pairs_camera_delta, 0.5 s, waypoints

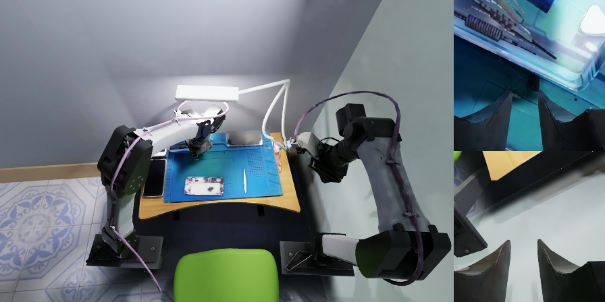R 295 75 726, -25 41 88, 41 -78 47, 27. L -113 3 933, -26 15 95, 84 -45 30, 27. Camera 845, 1 -50 -87

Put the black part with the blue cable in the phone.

R: position x=+0 y=+0 z=+0 rotation rx=+0.0 ry=+0.1 rz=+0.1 grip=+1 | L: position x=-3 y=+0 z=+18 rotation rx=-0.4 ry=-0.2 rz=+0.5 grip=+1
